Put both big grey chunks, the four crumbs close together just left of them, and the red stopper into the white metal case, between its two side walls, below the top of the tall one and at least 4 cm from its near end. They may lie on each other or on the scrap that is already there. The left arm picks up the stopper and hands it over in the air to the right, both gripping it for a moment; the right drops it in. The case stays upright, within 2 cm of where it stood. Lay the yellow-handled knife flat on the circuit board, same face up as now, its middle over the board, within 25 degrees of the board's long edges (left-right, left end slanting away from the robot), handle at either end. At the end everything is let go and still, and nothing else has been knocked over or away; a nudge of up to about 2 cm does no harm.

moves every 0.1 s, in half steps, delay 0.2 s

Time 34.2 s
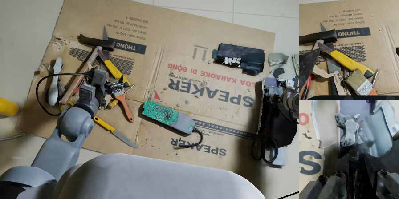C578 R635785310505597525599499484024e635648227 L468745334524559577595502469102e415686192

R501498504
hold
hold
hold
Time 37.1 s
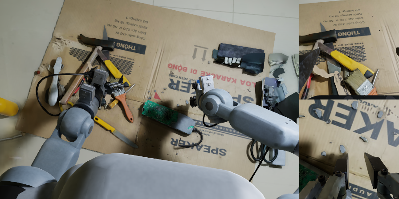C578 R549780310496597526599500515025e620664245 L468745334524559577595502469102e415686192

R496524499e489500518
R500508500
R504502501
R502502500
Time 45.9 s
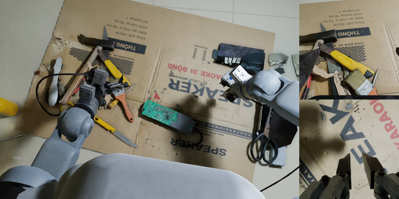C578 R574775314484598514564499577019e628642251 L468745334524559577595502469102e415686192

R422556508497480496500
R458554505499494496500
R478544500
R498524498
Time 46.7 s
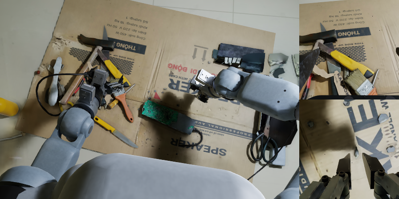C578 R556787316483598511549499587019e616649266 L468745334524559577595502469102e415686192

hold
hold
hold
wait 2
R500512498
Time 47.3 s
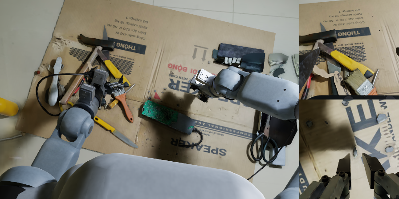C578 R556787316484598511549499587019e615649267 L468745334524559577595502469102e415686192

R500524498
R501530496
R503530495
R504522497e484500515
R501518496e486496516
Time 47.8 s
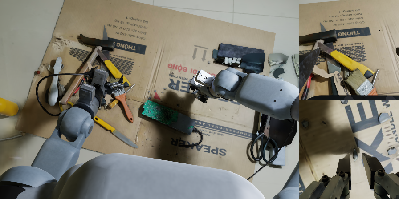C578 R556791317483598511549498587019e614650267 L468745334524559577595502469102e415686192

R504508499500498500481
R504502501500500500481
R504502497500500500488
R502500500500500500495
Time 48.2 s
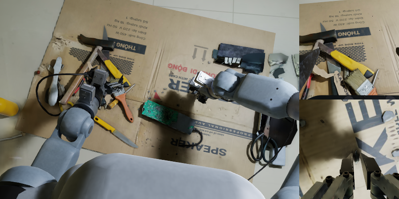C578 R556793316483598511549499587009e612650269 L468745334524559577595502469102e415686192

R502500500500500500495
R504500499500500500495
hold
hold
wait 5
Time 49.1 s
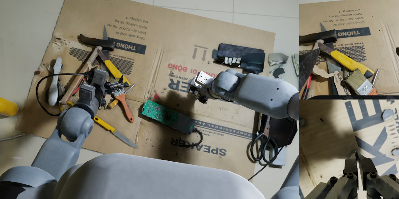C578 R556793316483598511549499587006e612650269 L468745334524559577595502469102e415686192

R500482500 L482502503500500500460
R502464500 L464506504500500500460
R522436498500502500495 L424514508494494501460
R540416498500506500495 L400522510490490502460
R579428497502522500495 L375522516486484502467e460484517
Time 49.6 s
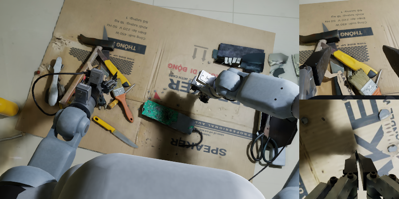C578 R557789316483598511549499587006e615647268 L463745335525559577595501469066e413685193

R602450494502534502495e563450439 L364526514480480503479e459486525
R623470486502544502495e560462430 L359522519479480505493
R626474492503548504495 L363518520478478504500
R626478490503548504495 L362518522478478504500
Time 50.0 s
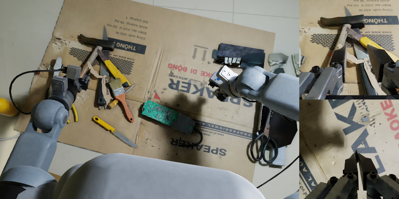C578 R575777315485598515564498577006e627637258 L440750337516569571598498479029e406683196

R627480494504548501495 L364520522480478501500e420462559
R628482491502550502495 L360522523480478503500e392434572
R628482491502550502495 L359530517477480506500
R631482493504544501495 L372550513476480504500
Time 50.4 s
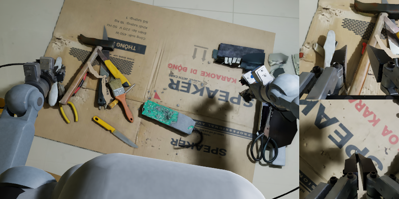C578 R603772313490597522589499546006e636631242 L410755341504580560600497497028e395678207

R632484491502538500495 L377564514479480505500e459468573
R614518492500522500495 L398586508486486502500
R594548495500508500495 L411598510492492503500
R555566491 L439596500494496501500e494496552
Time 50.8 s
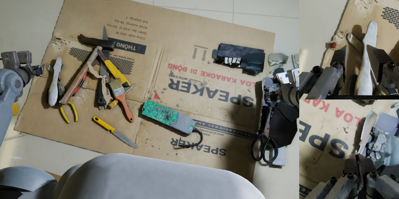C578 R628770312494596526597500523006e639630234 L387766345497587550600499509028e384670221

R531564491 L460578500e495496545
R505550493 L473556498
R501536494e491528508 L481542497
R501520496500502500514e496518499 L492520501
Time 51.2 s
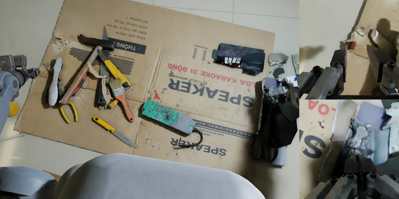C578 R635780312495596526597499522006e637635237 L379781345496588548599499511028e383670229

R498508498500502500509 L496508501e495494509
R498502500500500500507 Le495492505
R496502501
R496502501
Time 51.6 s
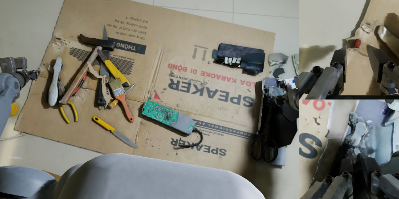C578 R636783311496597526598499522014e636638238 L378785345496588547599499511028e383671231

R496502501
R496502501
R496502501
R496502501
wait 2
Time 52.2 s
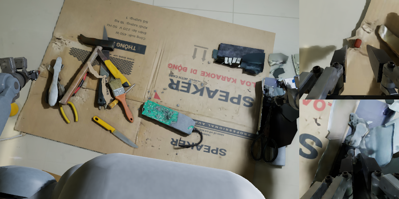C578 R635783311495597526598499522014e636638238 L377785345495588547599499511028e383670232

hold
L501506504500518500494
L501514508500534500494
L495522507498544502500
L497526505498550502500
L492526501498540500500
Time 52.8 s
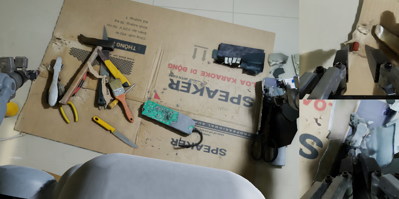C578 R635783311495597526598499522014e636638238 L379787347506588548599499489023e382668236

L488528500498526500500
L494524499498512500500
L502522498
L504512499500500500484
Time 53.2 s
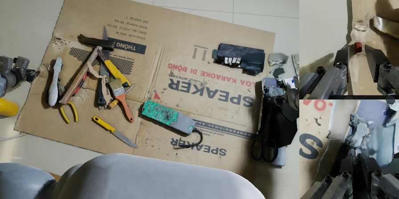C578 R635783311495597526598499522014e636638238 L378791347515588545595500469023e382667243

L504506499500500500484
L504502499500500500490
L504502499
L504502499
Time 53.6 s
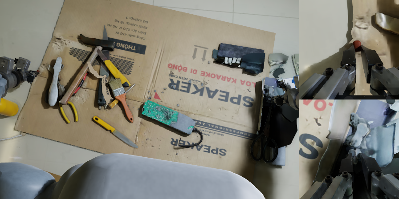C578 R635783311495597526598499522014e636638238 L377792347515588545595500468010e383668245

L506502499
L506502499
L506502499
L506502499
L506502499
L504502499
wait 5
R500486500 L504482499500500500491
R500474500 L504464499500500500491
R500450502 L502426500500500500491
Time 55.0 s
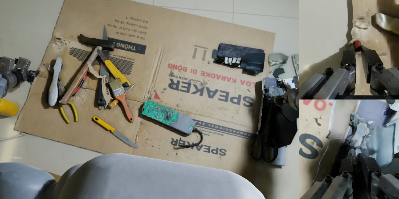C578 R635783311495597525598499522014e636637237 L378792347515588544595500469010e382666243

R500434502 L506400497
R488414504504498499500 L534378495501504496491
R476402504504494499500 L559372486501508492491
R453400499512482500500 L591388475500512486491
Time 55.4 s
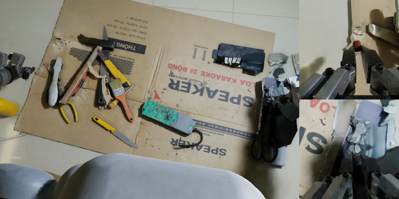C578 R635771310496597525598498522014e639630231 L380774346516588545595499470010e375655238

R441406499520474499500 L612408468499514480491
R429426489524466498518 L633442456496518472491
R421442486526462496518 L635460458497520470491
R416458479526460496514 L637476458497520468491
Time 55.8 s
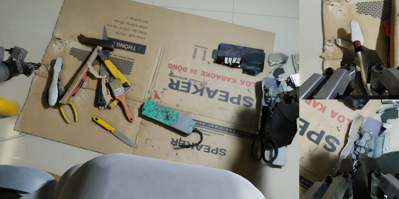C578 R627754309493593535592493538018e642622218 L400755341532585542591485462010e368641234

R414464480526460498500 L637484458497520468491
R413472478526462498500 L639486459499518466491
R415480475526462496500 L640486461499518466491
R413482474524462496500 L640484461497518468491
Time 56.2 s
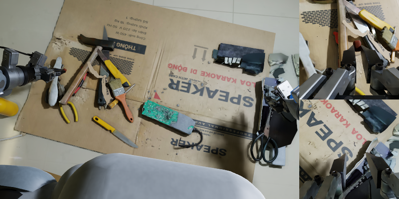C578 R611746306484586549578480559032e643619208 L429751332556575534579464450010e369644233

R415480473524462496500 L640484463497518468491
R415480475524462496500 L640482463499518466491
R415482473524462498500 L638484462499518466491
R417480473524460498500 L634486462497518468491
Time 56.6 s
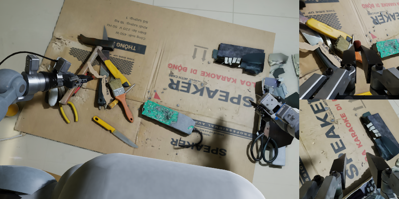C578 R594742302473577558558465574032e643618204 L458748324576560524561446442010e374655233

R419482473524462496500 L634486464497518468491
R419482477526462496500 L634486464499518466491
R413482476526462496500 L634488464499518466491
R408486480522464496500 L632490464497516470491
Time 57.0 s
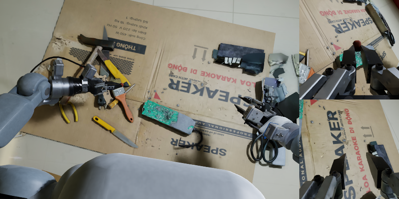C578 R580738299460568562537451579032e643618204 L482745317589543514541434437010e382667234

R398488484520466499500 L632490466498516472491
R404496495514476500500e499536529 L635492468498512476491
R415508500508486499500e497544529 L635498472497510482491
R436512508504494501500 L632502477498506490491
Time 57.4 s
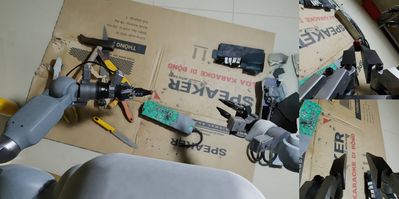C578 R562736297447560560516437576032e643621209 L510742309597522502518427434010e395681239

R451514512 L625504484499502494491
R474514516 L601504486
R482512515 L580508491e557528499
R493508509 L550510498e540520500
